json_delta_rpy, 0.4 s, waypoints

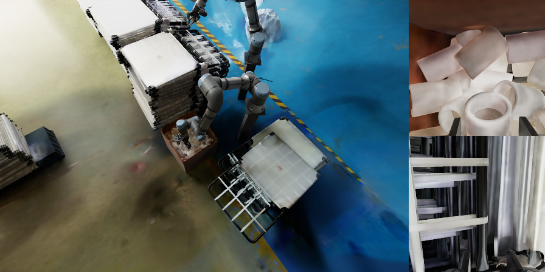R 619 -364 881, 52 24 -82, 63 54 56, 39. L 570 571 311, -14 21 -97, 60 -76 -25, 59. Camera 388 1268 1934, 2 -45 -89, -100 -7 2

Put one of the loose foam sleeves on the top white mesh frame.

{"right": {"position": {"x": -0.8, "y": -0.6, "z": -0.3}, "rotation": {"roll": -0.1, "pitch": -0.1, "yaw": 0.1}, "grip": 0.43}, "left": {"position": {"x": -4.4, "y": 5.7, "z": -26.0}, "rotation": {"roll": -0.1, "pitch": -0.1, "yaw": 0.5}, "grip": 0.66}}
